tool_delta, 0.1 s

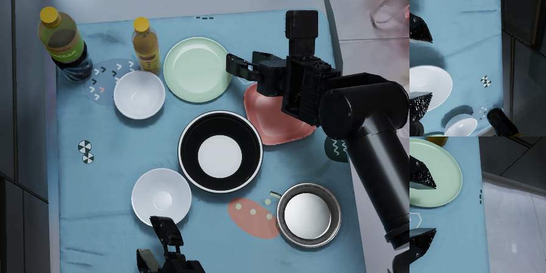R 72 1114 447, -45 71 54, 89 39 23, 23. L -96 1082 105, -41 64 65, 35 -54 76, 32. Camera 1158, 0 97 25, 100 0 0

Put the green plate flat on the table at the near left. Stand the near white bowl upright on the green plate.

R499499503500500500499 L499500502500500500499
